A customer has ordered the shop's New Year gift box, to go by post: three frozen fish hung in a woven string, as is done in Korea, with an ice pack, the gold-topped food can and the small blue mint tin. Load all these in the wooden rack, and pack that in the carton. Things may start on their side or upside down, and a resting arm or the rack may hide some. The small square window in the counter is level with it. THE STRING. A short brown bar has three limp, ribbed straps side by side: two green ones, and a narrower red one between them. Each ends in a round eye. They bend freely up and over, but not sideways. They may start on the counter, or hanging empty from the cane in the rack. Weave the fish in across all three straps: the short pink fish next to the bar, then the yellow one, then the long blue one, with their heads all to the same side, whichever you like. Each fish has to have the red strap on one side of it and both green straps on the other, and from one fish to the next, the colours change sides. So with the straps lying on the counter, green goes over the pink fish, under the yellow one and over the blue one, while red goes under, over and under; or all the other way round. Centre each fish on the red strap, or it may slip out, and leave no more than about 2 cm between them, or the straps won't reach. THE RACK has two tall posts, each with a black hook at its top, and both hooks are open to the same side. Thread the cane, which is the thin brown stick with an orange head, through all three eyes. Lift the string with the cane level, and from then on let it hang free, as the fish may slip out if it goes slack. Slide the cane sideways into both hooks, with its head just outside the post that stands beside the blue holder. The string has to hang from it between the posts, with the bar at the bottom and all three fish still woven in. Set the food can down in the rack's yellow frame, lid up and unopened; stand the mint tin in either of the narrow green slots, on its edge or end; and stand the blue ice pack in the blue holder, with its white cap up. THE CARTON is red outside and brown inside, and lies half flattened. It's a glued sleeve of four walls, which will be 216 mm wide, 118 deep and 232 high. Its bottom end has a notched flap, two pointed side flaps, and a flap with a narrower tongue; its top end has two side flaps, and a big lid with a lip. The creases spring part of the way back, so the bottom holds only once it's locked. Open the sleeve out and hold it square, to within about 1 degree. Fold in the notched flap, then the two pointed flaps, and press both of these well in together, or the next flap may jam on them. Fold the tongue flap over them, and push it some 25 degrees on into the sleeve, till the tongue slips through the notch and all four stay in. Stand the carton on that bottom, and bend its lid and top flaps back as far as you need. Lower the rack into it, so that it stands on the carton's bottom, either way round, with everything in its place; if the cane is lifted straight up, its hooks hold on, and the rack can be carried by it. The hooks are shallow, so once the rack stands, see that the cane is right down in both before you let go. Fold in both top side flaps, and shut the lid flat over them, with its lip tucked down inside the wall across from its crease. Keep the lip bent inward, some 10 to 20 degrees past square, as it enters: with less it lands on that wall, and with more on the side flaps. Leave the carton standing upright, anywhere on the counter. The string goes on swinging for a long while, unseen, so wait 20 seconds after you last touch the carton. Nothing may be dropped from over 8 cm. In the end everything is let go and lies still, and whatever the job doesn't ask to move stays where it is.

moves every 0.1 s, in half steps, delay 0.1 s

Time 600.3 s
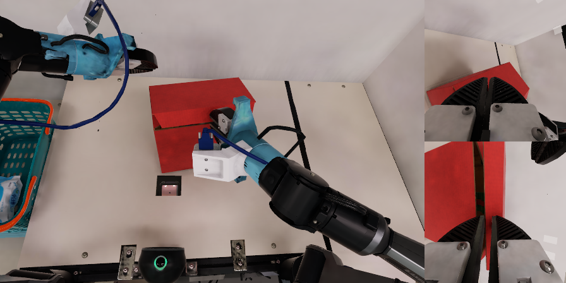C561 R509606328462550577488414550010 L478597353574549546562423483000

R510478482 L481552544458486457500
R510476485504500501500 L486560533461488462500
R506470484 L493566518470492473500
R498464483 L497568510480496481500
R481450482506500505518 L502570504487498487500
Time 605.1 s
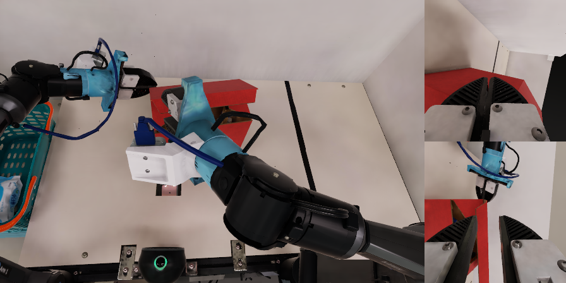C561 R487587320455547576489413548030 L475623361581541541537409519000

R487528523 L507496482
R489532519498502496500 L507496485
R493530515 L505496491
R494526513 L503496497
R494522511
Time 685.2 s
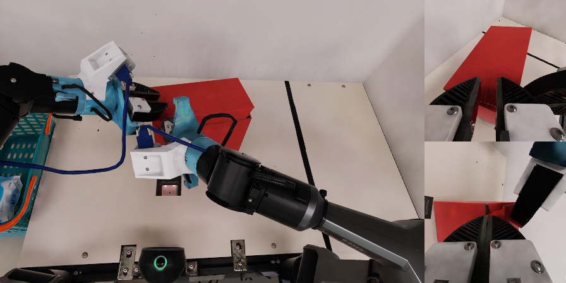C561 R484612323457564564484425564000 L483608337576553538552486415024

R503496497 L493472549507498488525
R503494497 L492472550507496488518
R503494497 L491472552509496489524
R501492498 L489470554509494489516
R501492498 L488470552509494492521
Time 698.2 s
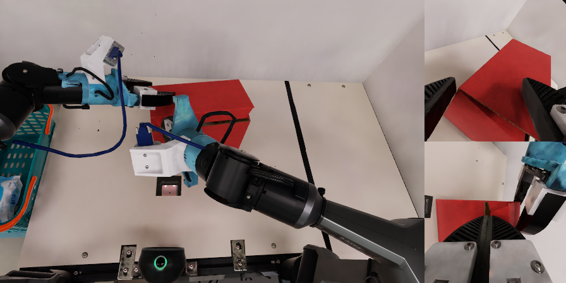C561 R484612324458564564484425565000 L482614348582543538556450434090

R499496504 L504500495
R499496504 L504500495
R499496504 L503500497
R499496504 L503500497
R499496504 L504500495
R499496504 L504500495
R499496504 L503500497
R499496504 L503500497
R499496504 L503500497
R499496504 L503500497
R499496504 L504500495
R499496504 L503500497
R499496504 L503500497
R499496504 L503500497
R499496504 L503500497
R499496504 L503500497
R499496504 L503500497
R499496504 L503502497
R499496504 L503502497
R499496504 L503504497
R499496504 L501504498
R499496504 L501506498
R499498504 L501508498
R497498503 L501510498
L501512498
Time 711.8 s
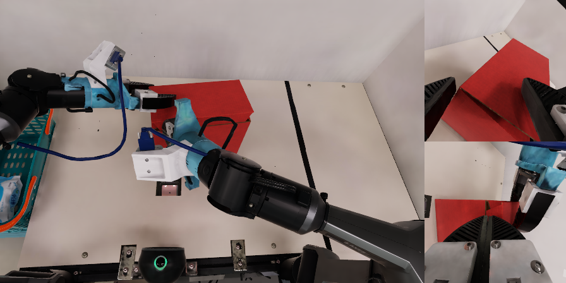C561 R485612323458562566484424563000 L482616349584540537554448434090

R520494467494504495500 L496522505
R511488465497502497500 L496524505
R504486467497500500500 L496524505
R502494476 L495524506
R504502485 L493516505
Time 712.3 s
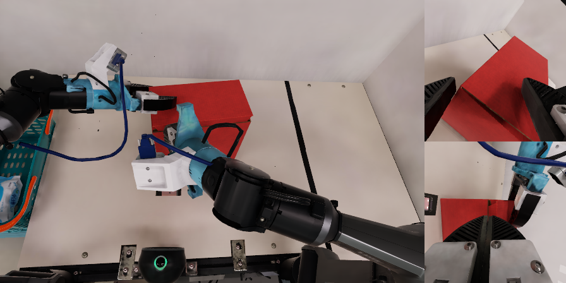C561 R486608318458563565484424563000 L483618349584541536554447434091

R506508489 L492514506
R506510492 L492516506
R506510492 L492516506
R506508492 L492516506
R506510492 L492516506
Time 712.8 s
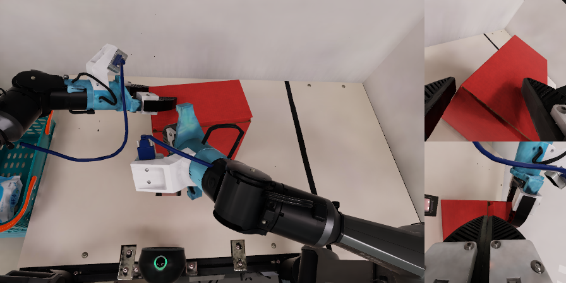C561 R486607317457563565484424563000 L483618349584541536554448434091

R506510492 L492516506
R506510492 L492512506
R506510492 L492504506
R506510492 L492504506
R505508494 L492504506
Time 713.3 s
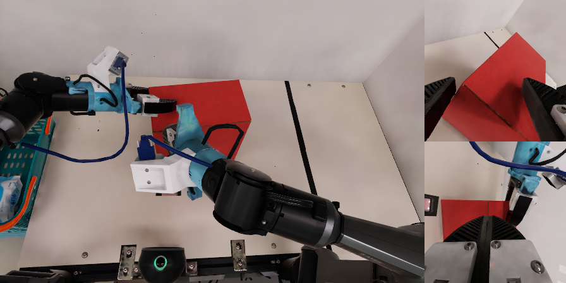C561 R486608317457563565484424563000 L483620348584542535554447434091

R505506497 L492504506
R504504498 L492504506
R501504498 L492504506
R501504498 L492504506
R501504498 L492504506
R501504498 L492504506
R501504498 L492504506
R501504498 L492504506
R501504498 L492504506
R501504498 L492504506
L492504506
L492504506
L492504506
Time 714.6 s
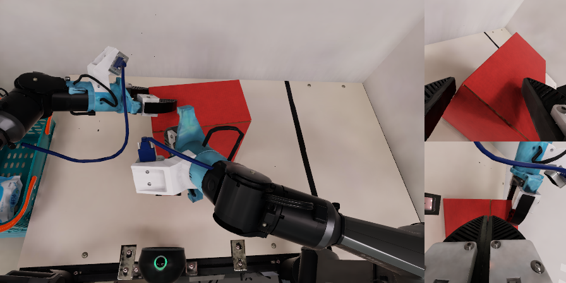C561 R487608316458564565484425564000 L483620348584542535554447434091

L492504506
L492504506
L492504506
L492504506
L492502506
L492500506
L492494509
L491488511
R510498498498500499514 L491484514503500503500
R518496494498502499508 L490478515
R527490489498502499511 L490472515
R531488484497500497506 L490468515
R530486483497500497524 L489458517507496501500
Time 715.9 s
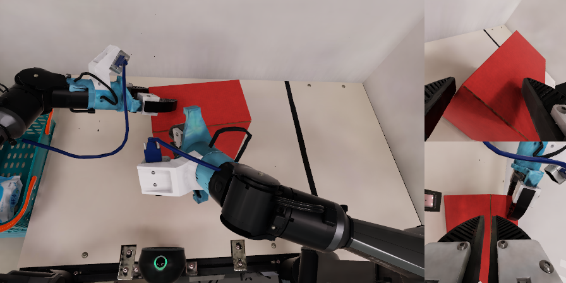C561 R490607316459564565485425564012 L483620348584544533553447434091

R528486482498498496521 L489448517507496501500
R527484480498498499540 L488440518508496499500
R527482480500498500538 L488430518510494498500
R520482483500496500524 L480420517511490496500
R514484486500496500507 L473412514514488493500
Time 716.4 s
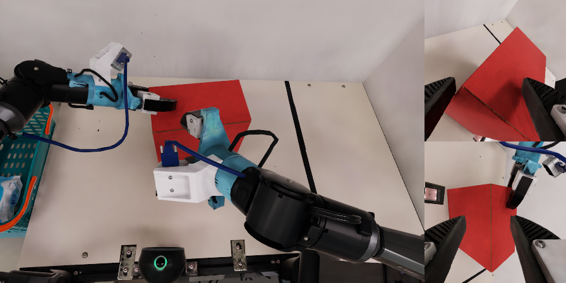C561 R496603313460564565485425564063 L483620348583547530554447434091

R506490489 L452404505518482494500
R501494493 L434394495521480494500
R497498495 L421392489522476495500
R497496497 L419400488522474495500
R497496497 L433414494519476495500
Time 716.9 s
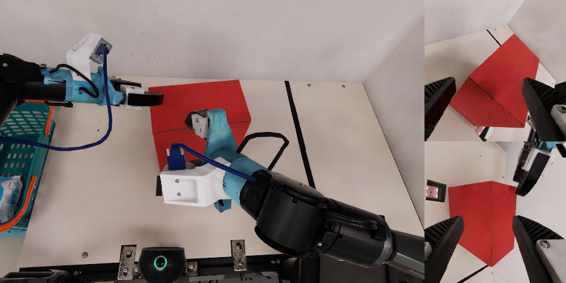C561 R498602311460564565484425564069 L474611345581547536558449437091

R497496497 L446422499519478495500
R497496497 L464432506517484496500
R497498497 L475438508517486496500
R497496497 L481442510514488496500
R497496497 L483442512515490494500
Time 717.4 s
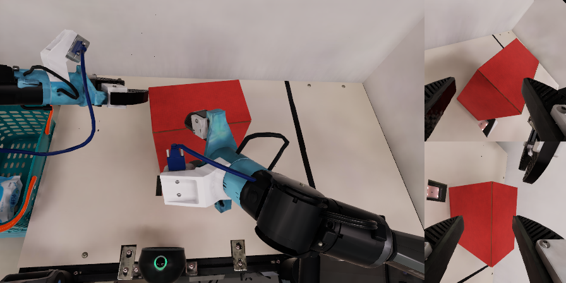C561 R498602311460564565483425564069 L468608344579546541561450439091

R497496500 L483442512517490496500
R497496500 L483442512517490496500
R497496500 L484442513517490496500
R497496500 L484442513517490496500
R497496500 L484442513517490496500
R496496499 L484442513517490496500
R496496499 L484442513517490496500
R498496499 L488446511514490496500
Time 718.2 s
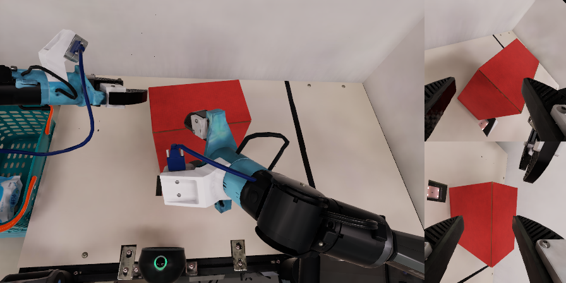C561 R498602311459564565483425564069 L467607344578546542562451439091

L492458509511492496500
L496476505505496497500
L495486506504496498500
L496488507
L496488507
L498488506
L498488506
L498488506
L496488507
L496488507
L498488506
L496490505
L496490505
L498490506
L498492506
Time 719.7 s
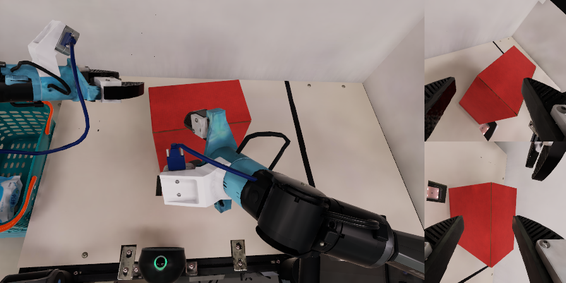C561 R498601311459564565484425564069 L467602344578543546563453438091

L498492506
L498492506
L498492506
L496492505
L497492503
L499494502
L499496502
L499496502
L499496502
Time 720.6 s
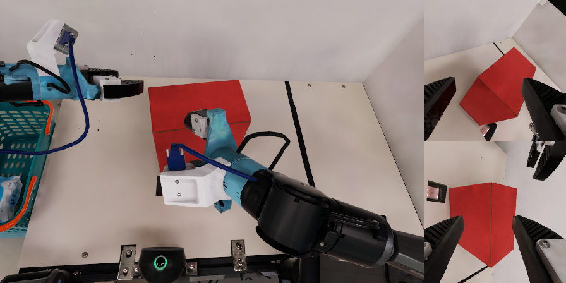C561 R498601311459564565484425564069 L466601344578542547563453438091

L499496502
hold
hold
hold
hold
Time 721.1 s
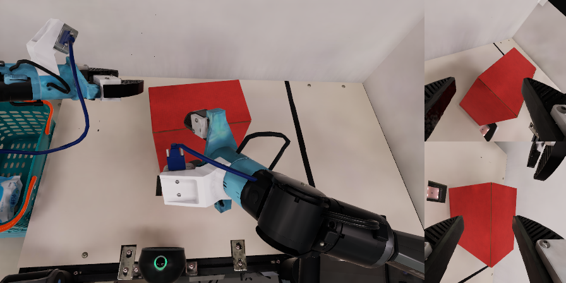C561 R498601311459564565484425564069 L466601344578542547563453438091

hold
hold
hold
hold
hold
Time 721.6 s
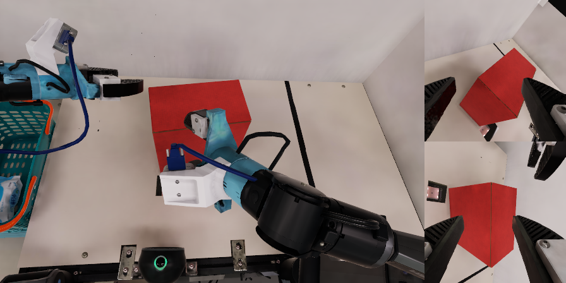C561 R498601311459564565484425564069 L466601345577542547563453438091

hold
hold
hold
hold
hold
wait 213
done
